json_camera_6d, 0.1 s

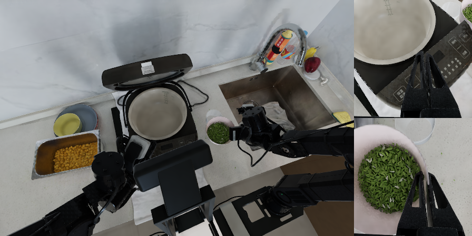R 226 42 655, -22 -14 97, 97 -8 21, 4. L -73 82 491, 39 -49 78, 89 42 -18, 0. Camera 759, 1 -40 -92
{"right": {"position": [0.226, 0.042, 0.655], "rotation": [-0.051, -0.987, -0.152, 0.974, -0.083, 0.211], "gripper": 0.004}, "left": {"position": [-0.073, 0.082, 0.491], "rotation": [0.240, -0.764, -0.599, 0.889, 0.421, -0.180], "gripper": 0.000}}

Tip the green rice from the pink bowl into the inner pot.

{"right": {"position": [0.222, 0.015, 0.623], "rotation": [-0.163, -0.970, -0.180, 0.946, -0.205, 0.250], "gripper": 0.000}, "left": {"position": [-0.087, 0.024, 0.477], "rotation": [0.173, -0.701, -0.692, 0.908, 0.385, -0.163], "gripper": 0.000}}
